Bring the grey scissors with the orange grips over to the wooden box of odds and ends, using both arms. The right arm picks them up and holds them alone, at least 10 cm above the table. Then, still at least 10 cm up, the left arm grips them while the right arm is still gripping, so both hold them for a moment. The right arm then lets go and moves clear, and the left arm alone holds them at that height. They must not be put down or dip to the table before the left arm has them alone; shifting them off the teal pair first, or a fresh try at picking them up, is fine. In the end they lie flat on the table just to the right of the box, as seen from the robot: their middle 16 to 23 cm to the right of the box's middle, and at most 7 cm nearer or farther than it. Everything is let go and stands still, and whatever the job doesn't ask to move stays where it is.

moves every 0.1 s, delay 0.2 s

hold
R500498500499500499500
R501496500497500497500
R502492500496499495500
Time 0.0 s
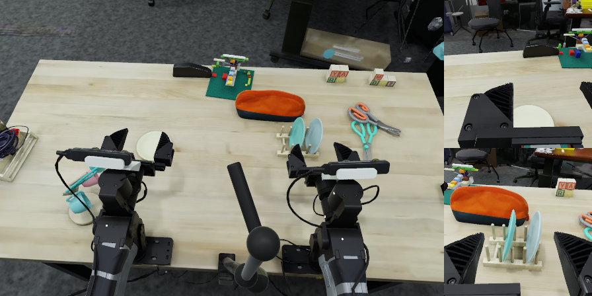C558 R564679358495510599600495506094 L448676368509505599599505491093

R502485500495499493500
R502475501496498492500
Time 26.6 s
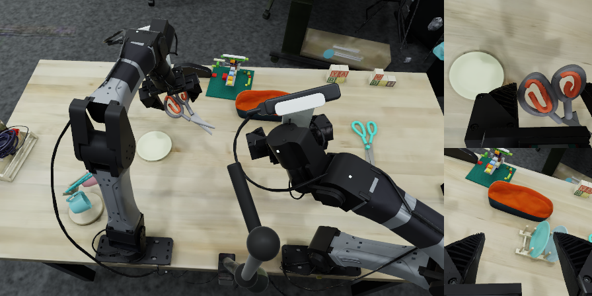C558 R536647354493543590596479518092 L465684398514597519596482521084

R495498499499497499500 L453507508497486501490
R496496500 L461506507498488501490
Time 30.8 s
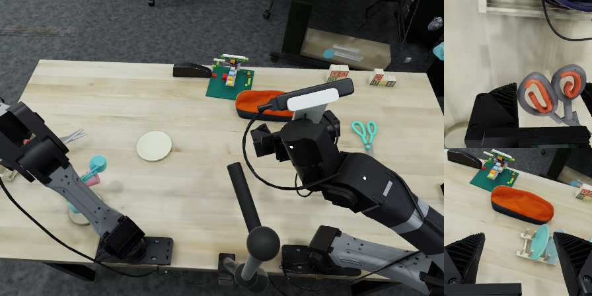C558 R536644354489542590596481521092 L359706369499599510510490599084

L500527482496496496490
L501525485496497496490
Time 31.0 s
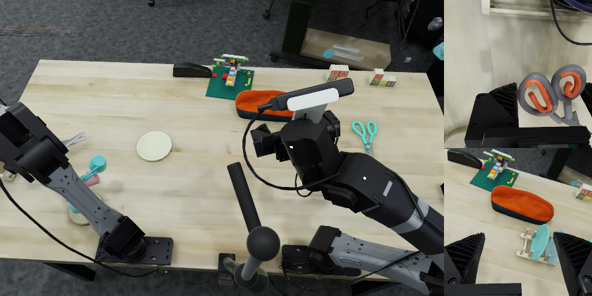C558 R536644354489542590596481521092 L359709368500599510509490599084

L501524487496498497490
L502525488496498497490
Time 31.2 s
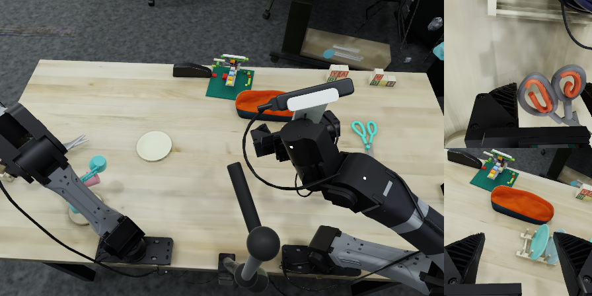C558 R536644354489542590596481521092 L359711367500600510508490599084

L503526487496498496490
L502524488495498496490
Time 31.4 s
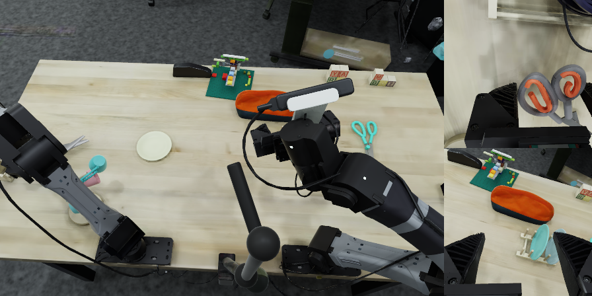C558 R536644354489542590596481521092 L358712367499599510508490599084

L502523488495498496490
L502523488496498497490
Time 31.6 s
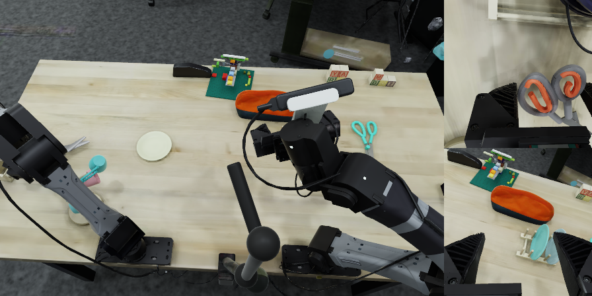C558 R536644354489542590596481521092 L358714367499599510508490599084

L502522488496498497490
L503519487496498496490
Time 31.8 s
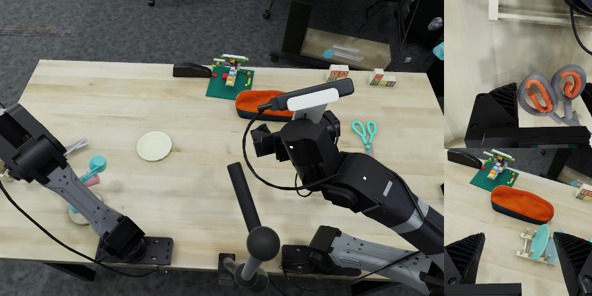C558 R536644354489542590596481521092 L358715367500600510508490599084

L502517488496498497490
L502516488496498497490
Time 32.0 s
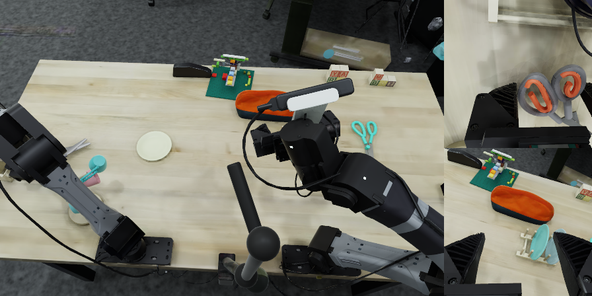C558 R536644354489542590596481521092 L358716367500600510508490599084

L502516488496498497490
L503515488496498497490
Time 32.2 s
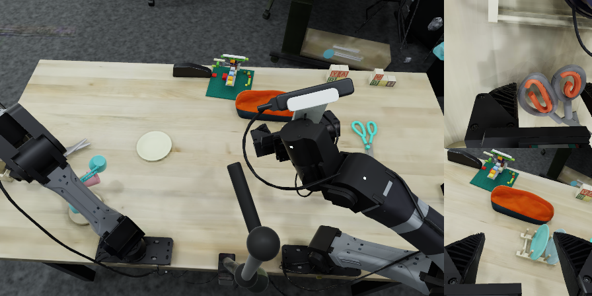C558 R536644354489542590596481521092 L358717367500600510508490599084

L503515488496498497490
L502513489496498497490
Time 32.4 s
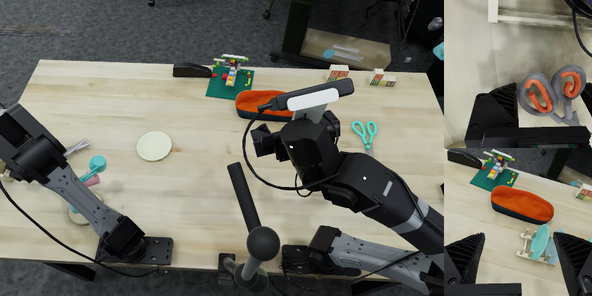C558 R536644354489542590596481521092 L358717367500599510508490599084

L500508492497499498490
L499503496
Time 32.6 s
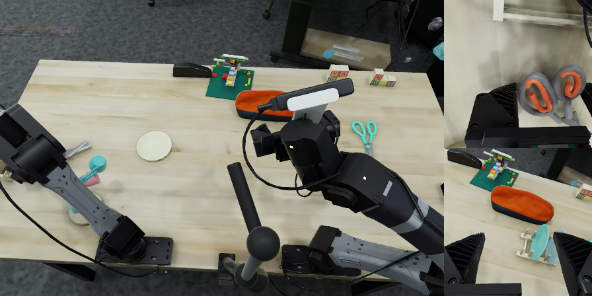C558 R536644354489542590596481521092 L359719366501600508507492599084

L500501498
L500501498
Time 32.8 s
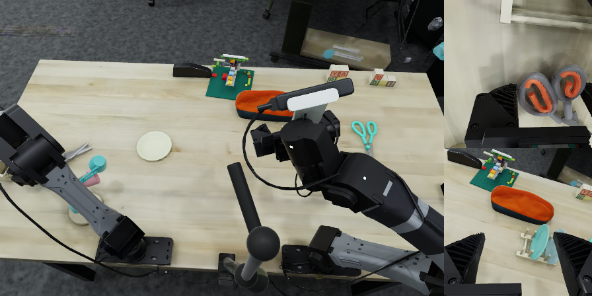C558 R536644354489542590596481521092 L359720365502600507506493600084

L500499498499500500514
L500497498499500500510
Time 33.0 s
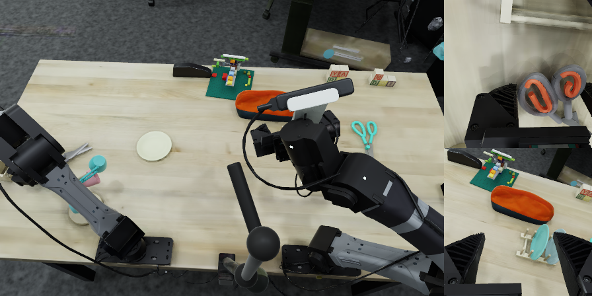C558 R536644354489542590596481521092 L359720365502600507506493600084

L499483499499500500509
L498470500
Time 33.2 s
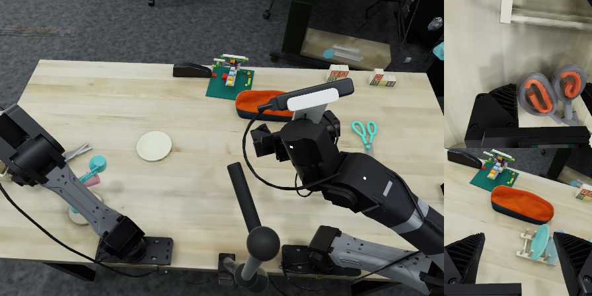C558 R536644354489542590596481521092 L359720365502600507506493600088

L492449504
L486433508503500505500
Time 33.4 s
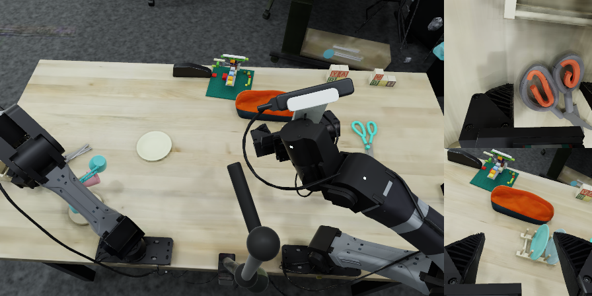C558 R536644354489542590596481521092 L360720364503600505506494600092

L487424507504500506500
L490422506504500507500
